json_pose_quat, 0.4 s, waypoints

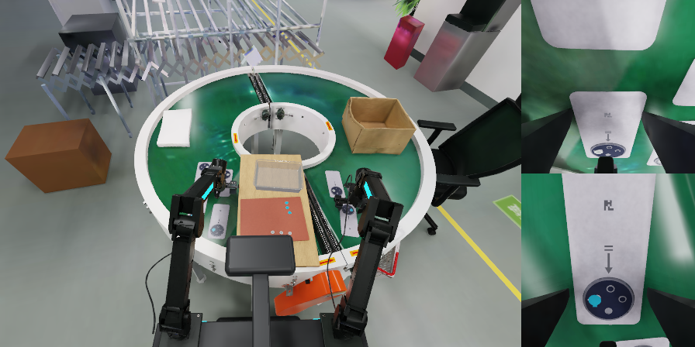R 447 -398 15, 5 -1 -100, 16 99 0, 83. L 557 180 13, 42 -2 -91, 3 100 -1, 74. Camera -104 27 922, 64 -2 -76, -1 -100 2
{"right": {"position": [0.447, -0.398, 0.015], "rotation": [0.023, 0.079, 0.997, -0.003], "gripper": 0.083}, "left": {"position": [0.557, 0.180, 0.013], "rotation": [0.214, 0.014, 0.977, -0.007], "gripper": 0.074}}

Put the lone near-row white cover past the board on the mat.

{"right": {"position": [0.446, -0.398, 0.013], "rotation": [0.021, 0.079, 0.997, -0.002], "gripper": 0.081}, "left": {"gripper": 0.061}}
